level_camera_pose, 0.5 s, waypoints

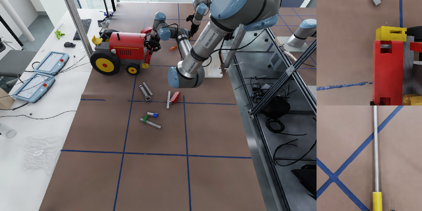R 326 970 1510, -15 97 19, 77 -1 64, 37. L -62 866 1116, -24 97 2, -97 -24 9, 8. Camera 1009, 0 83 56, 100 0 0
R582743628485597519577499564037 L484717529476597502403476509008

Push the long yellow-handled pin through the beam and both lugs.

R580747629484597518577500564027 L484716529476597502403476508000
